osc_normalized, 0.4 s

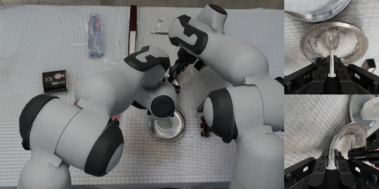R 557 -110 40, -37 38 -85, -59 60 53, 12. L 519 -68 60, 55 -5 -84, 8 100 0, 8. Camera 19 5 1285, 35 0 -94, 1 -100 0

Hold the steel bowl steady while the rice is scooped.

[0.000, 0.000, 0.000, 0.000, 0.000, 0.000, 0.99, -0.002, -0.003, -0.003, -0.002, 0.006, 0.002, 1.00]
